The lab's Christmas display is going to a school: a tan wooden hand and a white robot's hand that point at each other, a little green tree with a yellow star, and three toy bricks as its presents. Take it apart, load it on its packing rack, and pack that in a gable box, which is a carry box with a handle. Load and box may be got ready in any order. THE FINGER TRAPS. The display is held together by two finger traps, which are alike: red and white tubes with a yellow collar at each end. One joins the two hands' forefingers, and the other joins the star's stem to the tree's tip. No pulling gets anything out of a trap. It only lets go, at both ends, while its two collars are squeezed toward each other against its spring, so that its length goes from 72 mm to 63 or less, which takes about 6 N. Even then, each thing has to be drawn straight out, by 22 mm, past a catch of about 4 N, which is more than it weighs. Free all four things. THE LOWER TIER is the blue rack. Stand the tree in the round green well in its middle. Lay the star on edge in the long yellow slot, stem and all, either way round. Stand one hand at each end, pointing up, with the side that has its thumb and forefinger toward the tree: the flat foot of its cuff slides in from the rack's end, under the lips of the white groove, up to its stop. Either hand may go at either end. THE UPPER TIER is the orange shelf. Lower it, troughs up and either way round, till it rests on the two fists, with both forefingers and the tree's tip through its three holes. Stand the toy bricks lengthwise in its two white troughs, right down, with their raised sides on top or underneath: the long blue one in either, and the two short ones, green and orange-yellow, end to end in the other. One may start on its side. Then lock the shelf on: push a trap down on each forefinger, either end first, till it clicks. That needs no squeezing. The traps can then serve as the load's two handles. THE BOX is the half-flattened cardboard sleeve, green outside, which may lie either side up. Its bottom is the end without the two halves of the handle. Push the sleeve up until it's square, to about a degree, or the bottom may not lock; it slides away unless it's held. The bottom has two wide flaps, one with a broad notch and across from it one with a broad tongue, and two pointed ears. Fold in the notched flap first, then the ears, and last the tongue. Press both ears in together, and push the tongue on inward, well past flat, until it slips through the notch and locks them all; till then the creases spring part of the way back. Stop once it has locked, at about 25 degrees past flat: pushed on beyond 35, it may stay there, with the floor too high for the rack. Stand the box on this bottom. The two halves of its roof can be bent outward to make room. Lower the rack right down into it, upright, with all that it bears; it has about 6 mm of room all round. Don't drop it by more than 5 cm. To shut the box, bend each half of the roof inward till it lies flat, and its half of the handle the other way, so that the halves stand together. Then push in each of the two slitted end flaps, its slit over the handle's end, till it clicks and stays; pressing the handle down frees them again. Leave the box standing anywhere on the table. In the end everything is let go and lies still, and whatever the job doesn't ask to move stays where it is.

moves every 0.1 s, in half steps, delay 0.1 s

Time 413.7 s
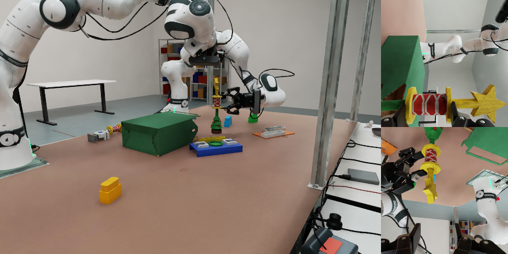C514 R520509564517554583402500521049e388464498 L531552579403500474499400502060e530478653

R512532535500520500500 L494486518505556501490
R509532537498522501500 L497488518504550500490
R504524530498520501500 L500494516504542500490
R499508514498516501500 L507498515504530500490
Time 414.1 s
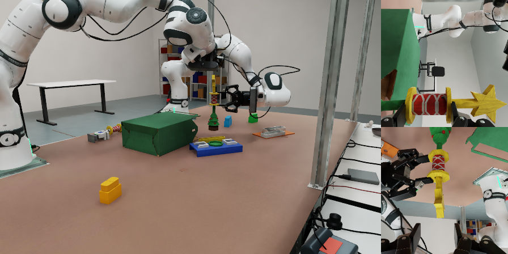C514 R522514569523553581404500528049e388464500 L528549580400500498500400502060e532487649

R498502508498514501500 L508500516504526500490
R499498505498514501500 L509498518504524500490
R500500507500514500500 L507496519504524500490
R500502512501514502500 L506494517504524500490
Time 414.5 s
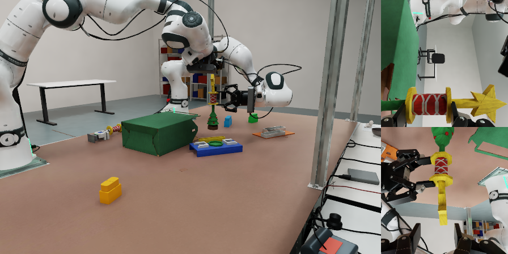C514 R523516571528554580405500533049e387463502 L528548581400500509500400502060e532493647

R500504512501514502500 L505496516504524500490
R501504513498512501500 L505496516504524500490
R498500508498510501500 L507500515504518500490
R497494507501508502500 L508502514504514500490
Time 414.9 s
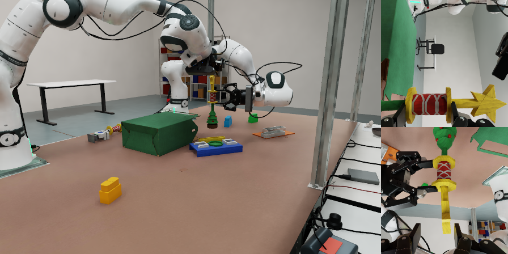C514 R523518573531554579407500536049e386462503 L527547582401500517500400502060e532497646

R497490502501508502500 L511504514504510500490
R497488499501506502500 L511502514504508500490
R497488499501506502500 L511502514504508500490
R497488499501506502500 L511500514504508500490
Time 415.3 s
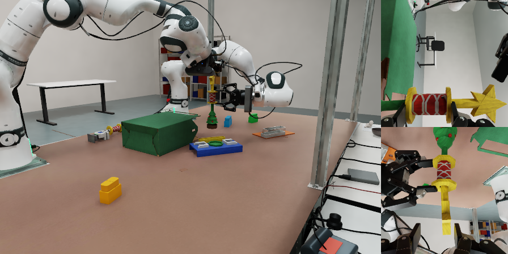C514 R523519574531554578407500537049e386462504 L527547581402500519500400502060e532499645

R497488499501506502500 L509500515504508500490
R497488499501506502500 L509500515504506500490
R497488499501506502500 L509500515504506500490
R497488499501506502500 L509500515504506500490
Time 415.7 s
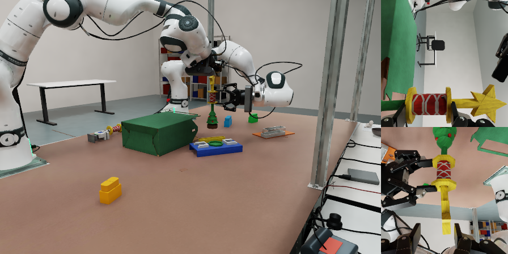C514 R523519574532554578407500537049e386462504 L527547581402500519500400502060e533499645

R496490500 L509500515504506500490
R497492502 L509500515504506500490
R497498502 L509500515504506500490
L509498511
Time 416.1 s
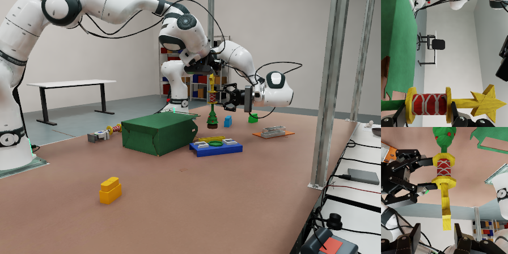C514 R523517574533554578408500539049e385461504 L527547582402501520499400501060e533499645

L509500506
L507500503
L505500504
L504500502
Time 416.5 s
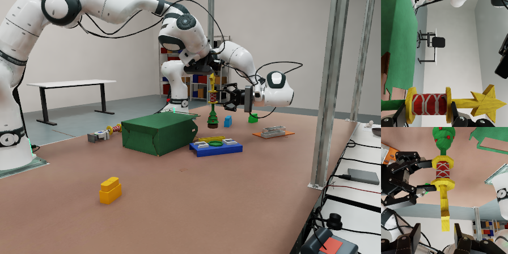C514 R523518574533554578408500539049e384461504 L527547583402501522499400500060e533500645

hold
hold
hold
hold
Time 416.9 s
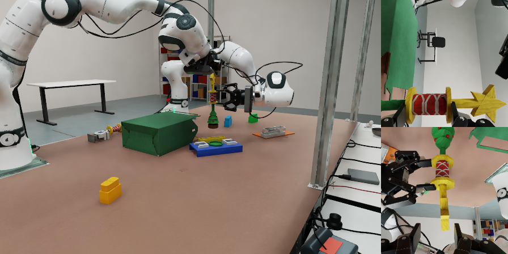C514 R523517574533553578408500540049e384461504 L528547583402501522499400500060e533501645

hold
hold
hold
hold
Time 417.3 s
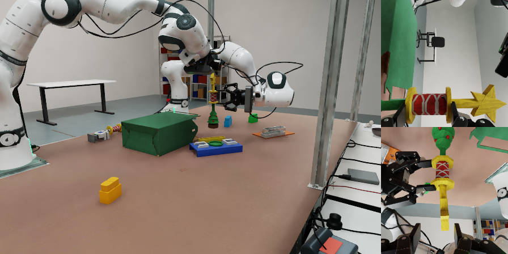C514 R523517574533553578408499540049e385461503 L528547583402500522500400500060e534501645

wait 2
R504512514496500498500
R508522528495500496500
R511532540494500494500
R513540548493500493500
R515542547492500491500
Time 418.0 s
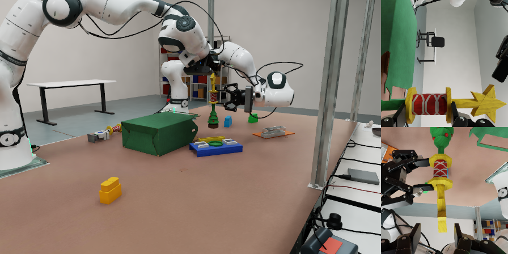C514 R523519577534553577408500540049e385461504 L528547583402500522500400500060e534501645

R517538543492498491500
R518528533492498491500
R520518525494498490500
R519512516495498491500
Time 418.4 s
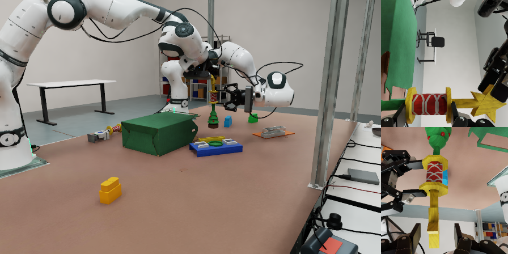C514 R523524583535554576409502541049e386463507 L528547583402500522500400500060e534501645

R519508512495498491500
R518506510495498491500
R517506508496498493500
R517506508496496493500
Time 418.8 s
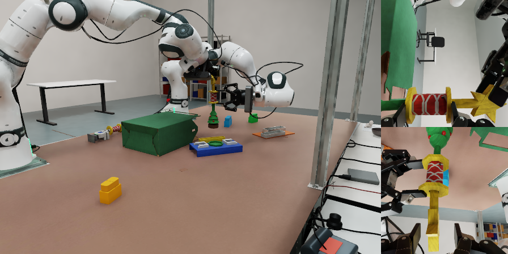C514 R523525584536554576409503541049e386464508 L528547583402500522500400500060e534501645

R516506507496496493500
R516506507496496493460
R514506508496496493460
R514506508496496493460
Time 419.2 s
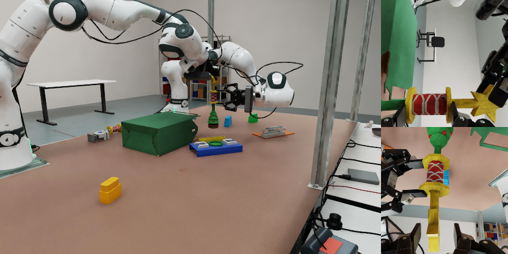C514 R523525584536554576409503541040e386464508 L528547583402500522500400500060e534501645

R514506508496496493468
R509506511495496496484
R509506511495494496485
R509506511495496496485
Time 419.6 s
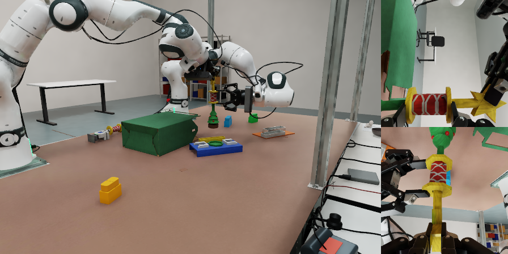C514 R524525584537554575409504542014e387464508 L528547583403500522500400499060e534501645

R508506509497496495490
R508506509498496497490
R508506509498496497490
R508506509498496497490
R508488509498496497490
R508470509498496497490
R505454509
R505436509
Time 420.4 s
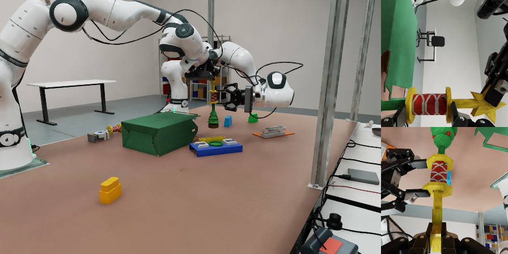C514 R524524584537555575409505541014e387465508 L528547584403500523500400499060e534501645

R504422507 L498504497
R505410504 L500508496
R503400505 L500514496
R499404503 L498514497
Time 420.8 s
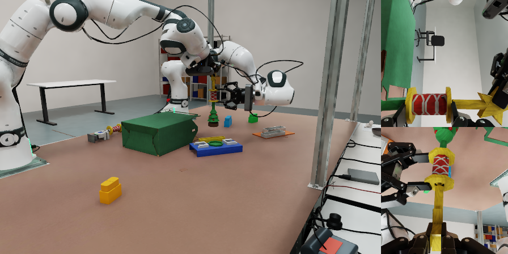C514 R525518585537554576409506540015e387464508 L528545584403500523500400500060e534501646

R495438499 L499510498
R491472494 L497506499
R492494491496500505490 L497504499
R492502491494500506490
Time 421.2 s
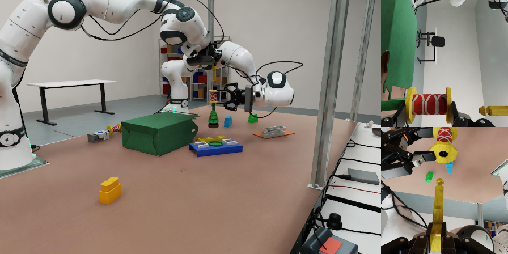C514 R526507586538552576409507540015e385463508 L528547583402501522499400500060e534501645

R492502491494500506490
R493502493496500505490
R493500493496500505490
R493500493496500505490
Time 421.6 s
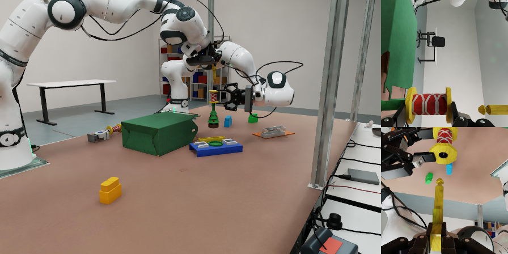C514 R526508586537553576409507540015e385463508 L528547583402501522499400500060e534501645

R493500493496500505490
R493500493496500505490
R493500493496500505490
R494498494
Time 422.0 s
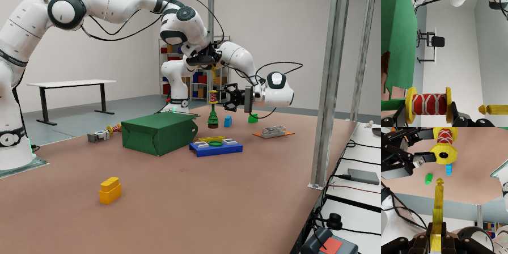C514 R526508585537554576408507540015e385463508 L528547583402500522500400499060e533501645

R496496498
R497496499
R497496499
hold
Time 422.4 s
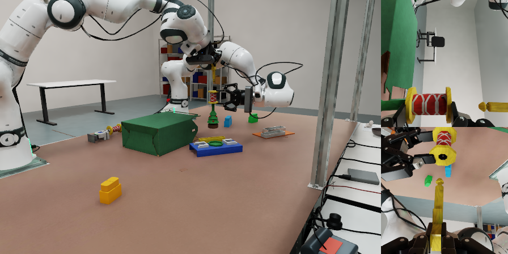C514 R525508585536555575408506540015e385463508 L528547583402500522500400499060e533501645

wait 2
R485500472
R471502445
R458504423499498498490
R453516419490490492490
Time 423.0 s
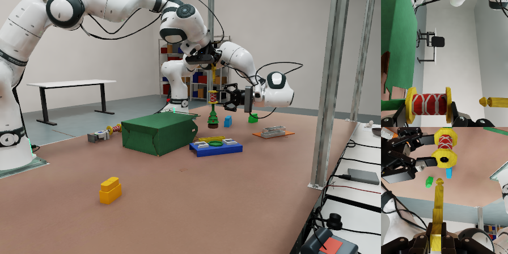C514 R525508582537556575409506540015e384462507 L528547583402500522500400500060e533501645

R451528427484480486490
R459544448479472480490
R468558463472466477490
R476566472468464475490
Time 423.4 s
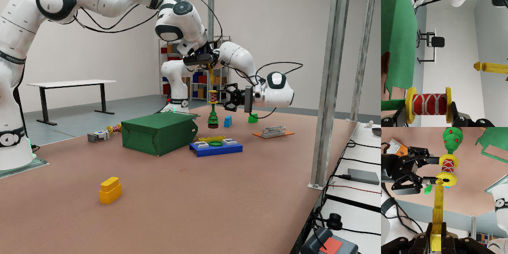C514 R520512571534560573406514532015e381457504 L528547583402500522500400500060e534501645

R481566476467462476490
R486566478467460473490
R494568478467460473490
R496570479467460473490
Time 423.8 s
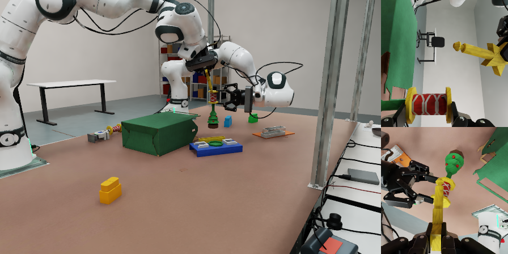C514 R517520567528569567405529510015e381457503 L528547583402500522500400500060e534501645

R496570479467460473490
R497568480467460473490
R498566482467460473490
R498564485468458475490
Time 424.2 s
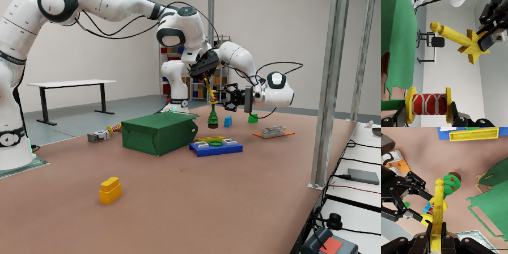C514 R516530562525577558409539487015e383459504 L528547583402500522500400500060e534501645

R499560487468458475490
R501556486469456477490
R503554486470456478490
R505548490471454480490
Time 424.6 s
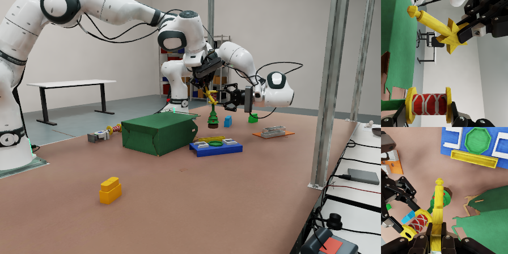C514 R515538559522584549418544462015e384460505 L528547583402500522500400500060e533501645

R508544490471452480490
R510540494472450482490
R511538495472448484490
R511538495473448486490
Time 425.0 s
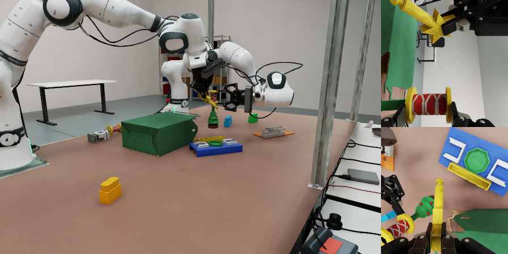C514 R514544556519590540433542439015e385462506 L528547583402500522500400500060e533501645

R512538497474448488490
R515538498475446490490
R515538498476446491490
R515538498477444493490
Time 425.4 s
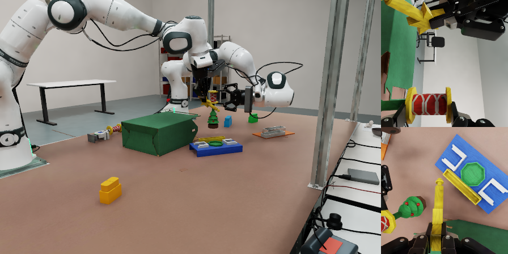C514 R513548553515594530452534419015e388466507 L528547583402500522500400500060e533501645

R515538498477444493490
R515540498478444495490
R513540499478444495490
R513540499479444496490
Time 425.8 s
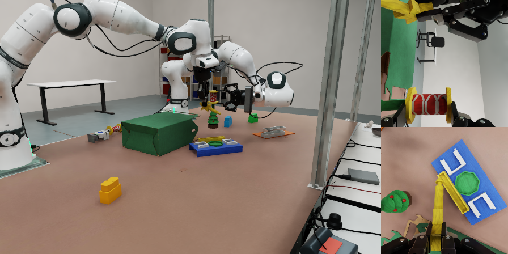C514 R514553551510597521474523406015e391471509 L528547583402500522500400500060e533501645

R513538499479442501490
R513538499480442503490
R516538500480442503490
R517542501483442503490
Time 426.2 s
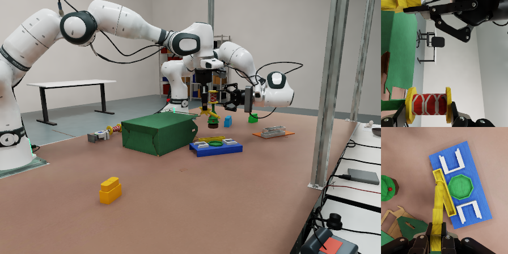C514 R513557548505599510499510401014e394477511 L528547583402500522500400500060e533501645

R516546504485444502490
R516558507489452502490
R514564508491462501490
R512556509496472500490
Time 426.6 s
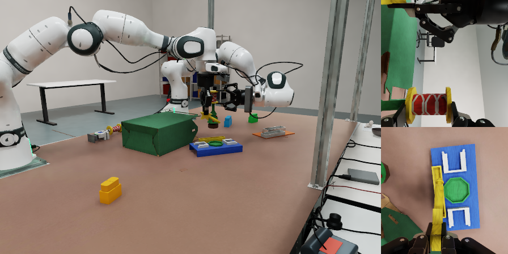C514 R514563546501600501522501402014e398486513 L528547583402500522500400500060e533501645

R509550511500480500490
R509542511503486501490
R509536511504488500490
R510532513503488498490
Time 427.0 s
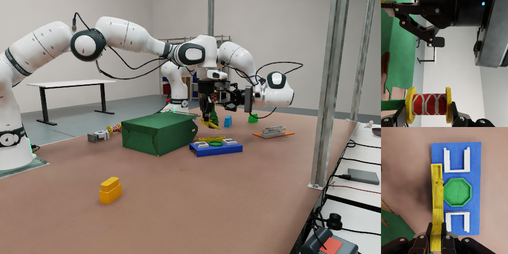C514 R514570546500600499527499404014e399491514 L528547583402500522500400500060e533501645

R510532513503488498490
R513532513505490497490
R513532513505490497490
R513534513505490497490
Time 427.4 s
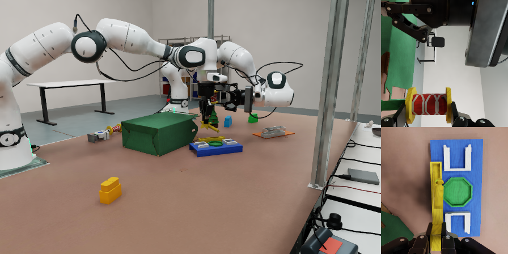C514 R514572546499600498527498404014e400492514 L528547583402500522500400500060e533501645

R513530513505490497490
R513524513505490497490
R513518513505490497490
R513514513504490495490
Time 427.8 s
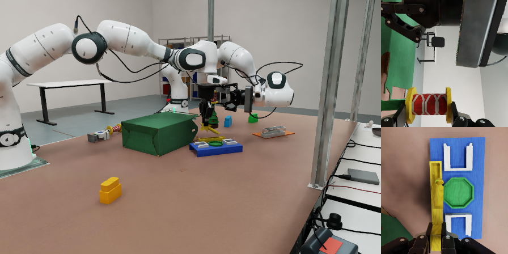C514 R514575546499600498527498404014e400493514 L528547583402500522500400500060e533501645

R513512513504490495490
R513512513504490495490
R511514514505490497490
R511514514505490497490
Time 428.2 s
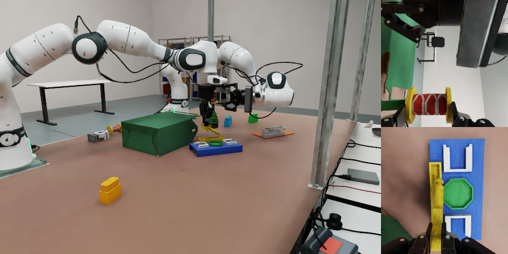C514 R514575546499600498527498404014e400493514 L528547583402500522500400500060e533501645

R510514513505490497490
R510514513505490497490
R508514514505490497490
R508514514505490497490
R508514514505490497490
R508514514505490497490
R508514514505490497490
R506514513503492498490
R502510511504494500490
R499506510
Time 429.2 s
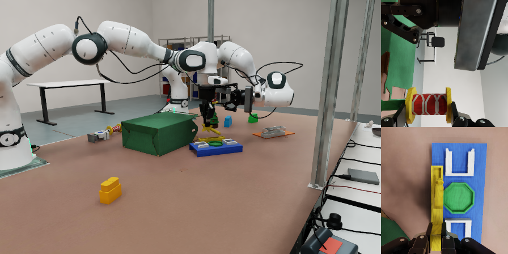C514 R515576546501600498531498405014e400494514 L528547583402500522500400500060e533501645

R500502507
R500500507
R500500507
R500500507
R500500507
R500500507
R500500507
R500500507
R500500507
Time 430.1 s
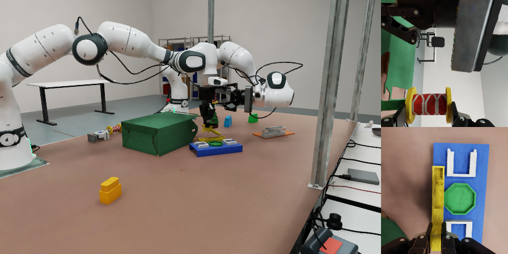C514 R515576547501600499532498405014e400494514 L528547583402500522500400500060e533501645

R500500504
hold
hold
hold
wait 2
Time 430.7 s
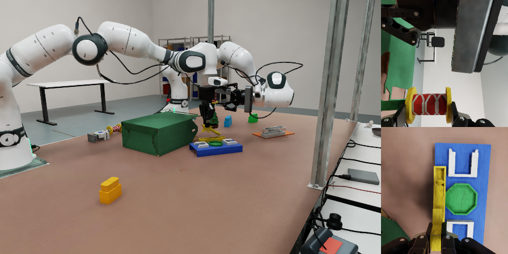C514 R515576547501600499532499405014e400494514 L528547583402500522500400500060e533501645

hold
R500500504
hold
hold
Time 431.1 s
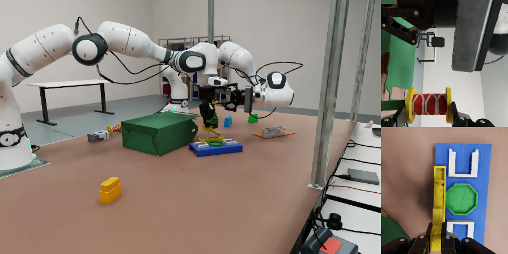C514 R515576547501600500532500405014e400494514 L528547583402500522500400500060e533501645

hold
hold
hold
hold
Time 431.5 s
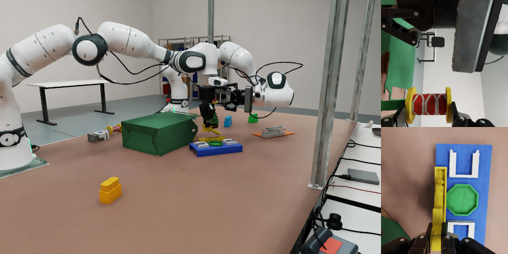C514 R515576548501600501532500405014e400494514 L528547583402500522500400500060e533501645

hold
R499506498
R499512498501500497490
R499516498
R495520496
R490520495
